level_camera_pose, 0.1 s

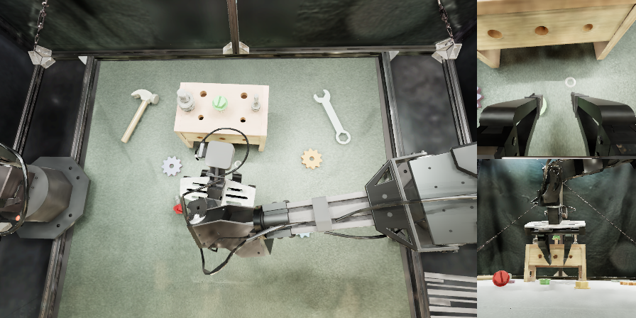R -58 582 115, 7 80 59, 99 2 -14, 31. L -379 384 66, 20 98 -1, 3 1 100, 49. Camera 645, -4 97 25, 100 5 0
R485646279507580559599502486031 L405596266520598499503501600049

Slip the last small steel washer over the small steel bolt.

R487646281507580559599502485031
